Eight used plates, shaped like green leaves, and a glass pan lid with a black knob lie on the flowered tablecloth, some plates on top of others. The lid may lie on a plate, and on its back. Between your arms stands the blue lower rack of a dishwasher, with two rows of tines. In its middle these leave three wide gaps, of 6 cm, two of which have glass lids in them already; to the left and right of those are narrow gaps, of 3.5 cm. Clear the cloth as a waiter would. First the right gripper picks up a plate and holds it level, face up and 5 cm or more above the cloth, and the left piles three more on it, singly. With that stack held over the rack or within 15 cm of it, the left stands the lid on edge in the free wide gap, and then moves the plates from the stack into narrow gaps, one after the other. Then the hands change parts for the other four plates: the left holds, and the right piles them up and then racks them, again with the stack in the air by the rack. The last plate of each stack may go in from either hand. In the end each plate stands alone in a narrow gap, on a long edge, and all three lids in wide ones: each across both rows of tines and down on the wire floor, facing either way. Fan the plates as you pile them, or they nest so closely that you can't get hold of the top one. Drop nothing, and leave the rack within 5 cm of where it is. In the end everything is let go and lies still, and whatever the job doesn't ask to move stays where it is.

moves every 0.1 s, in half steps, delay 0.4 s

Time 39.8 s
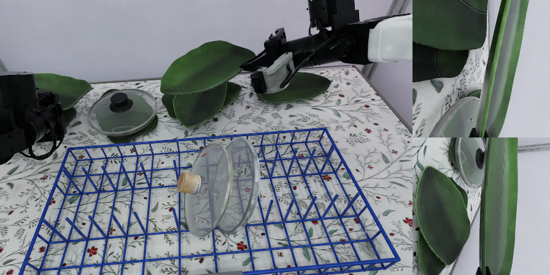C547 R519580379415541534466409525002 L414596371481543588501410544004

L552454478500512502497
L566442477502516500497
L555444484504514500497
L559446482504514500497
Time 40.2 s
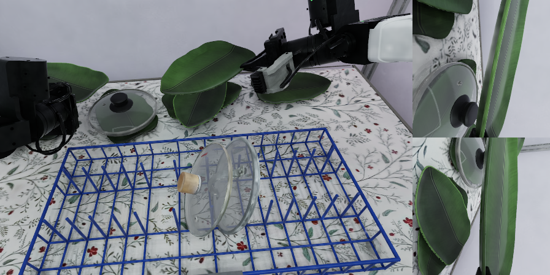C547 R519580379415541534466409525002 L423592368486545588505411546004

L562452480502516500497
L572454475500518502497
L558460478502516502497
L560456478502516500497
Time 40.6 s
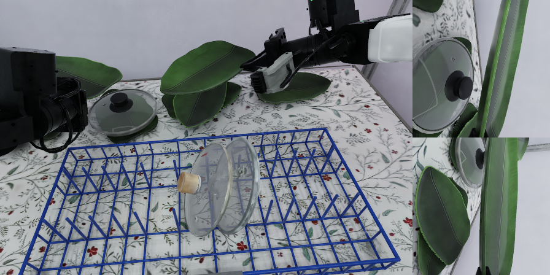C547 R519580379415541534466409525002 L432587365493545589508411545004

L562456478504516500497
L572454477502518502497
L586452474504522502497
L590456474502524502497
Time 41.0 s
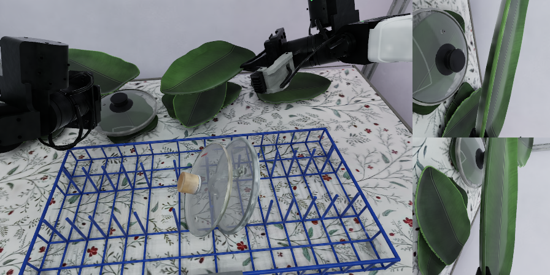C547 R519580379415541534466409525002 L443582363501545589512411545004

L584464474502522502497
L582468476500522504497
L584474476500522504497
L586480478500522506497
